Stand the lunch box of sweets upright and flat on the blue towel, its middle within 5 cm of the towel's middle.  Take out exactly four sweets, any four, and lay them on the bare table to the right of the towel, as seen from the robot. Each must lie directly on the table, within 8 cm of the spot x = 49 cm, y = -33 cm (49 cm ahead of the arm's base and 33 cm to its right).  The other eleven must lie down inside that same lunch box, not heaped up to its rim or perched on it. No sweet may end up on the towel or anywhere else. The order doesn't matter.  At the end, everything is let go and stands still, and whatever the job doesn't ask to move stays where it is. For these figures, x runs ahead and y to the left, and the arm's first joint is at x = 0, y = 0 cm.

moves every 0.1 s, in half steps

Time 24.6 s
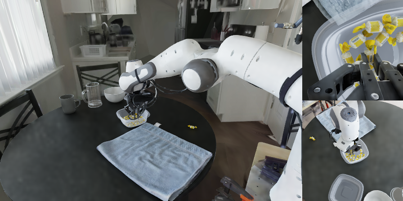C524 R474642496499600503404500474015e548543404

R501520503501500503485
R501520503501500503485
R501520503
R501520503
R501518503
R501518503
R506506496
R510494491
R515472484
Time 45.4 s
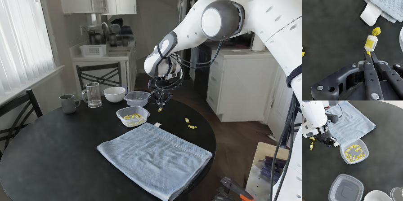C524 R512623495499600502401499515005e562503400

R590488480497490501496
R572488481497492501496
R576488483497492501496
R578488482499492502496
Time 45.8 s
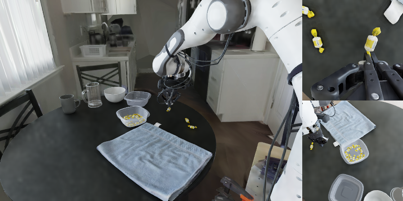C524 R524624496499600501401499512005e566500400

R587488481499492502496
R568488482499492502496
R572488481497492501496
R576488483499492502496
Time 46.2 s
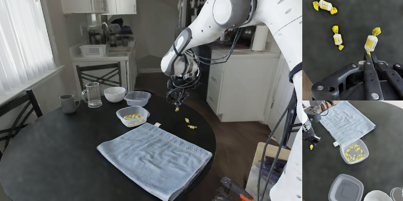C524 R536624496500600501400500509005e570496400

R586488485499490502496
R567488484499492502496
R569494482499492502496
R571498483499490502496
